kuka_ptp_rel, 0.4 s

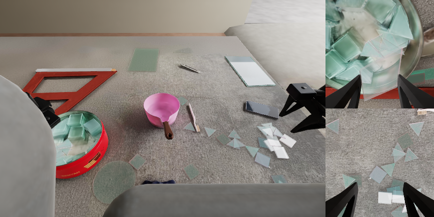R joints -57 99 -65 -113 21 -9 -65, 366 -321 233, -1 42 -91, 100 3 1, 59. L joints -64 85 -74 -88 -15 -30 -57, 384 446 176, 0 0 -100, -90 44 0, 47. Torso joints 667. Base. Camera 62 59 603, 70 -1 -72, -1 -100 0

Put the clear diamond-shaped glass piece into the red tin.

R: GRIP(60.2)
L: PTP_REL {A1 0.75, A2 -0.53, A3 1.16, A4 2.58, A5 0.60, A6 -1.02, A7 -0.28}
L: GRIP(40.2)
